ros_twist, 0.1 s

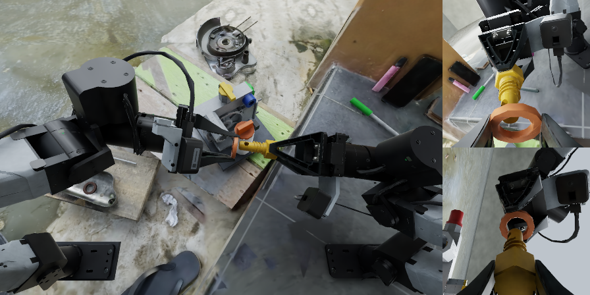R 186 -91 371, 12 99 7, -28 -3 96, 28. L 189 -13 380, -9 -97 -21, -85 18 -49, 36. Camera 54 0 692, 39 0 -92, 0 -100 0

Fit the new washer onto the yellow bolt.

right_twist: {linear: {x: 0.000, y: 0.000, z: 0.000}, angular: {x: -0.02, y: 0.03, z: 0.00}}
right_gripper: {position: 0.000}
left_twist: {linear: {x: 0.000, y: -0.033, z: -0.005}, angular: {x: 0.00, y: 0.00, z: 0.00}}
left_gripper: {position: 0.000}
